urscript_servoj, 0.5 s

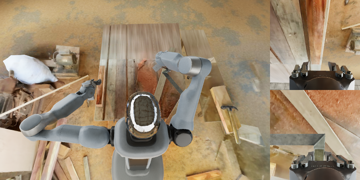R joints -104 -80 45 90 39 -10 -43, 593 -285 172, 32 -36 -88, 84 53 9, 29. L joints -50 -7 94 -122 70 -18 40, 534 332 148, 75 -1 -66, 1 100 0, 52. Camera -161 38 1205, 48 -2 -88, -4 -100 1
servoj([-1.8146, -1.3946, 0.7783, 1.5688, 0.6783, -0.1804, -0.7471]) # right
rq_move(184) # right
servoj([-0.8688, -0.1294, 1.6349, -2.1232, 1.2233, -0.3099, 0.7019]) # left
rq_move(125) # left

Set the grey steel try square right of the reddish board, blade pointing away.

servoj([-1.8388, -1.3756, 0.9677, 1.6992, 0.1893, 0.0337, -0.5074]) # right
rq_move(255) # right
rq_move(127) # left
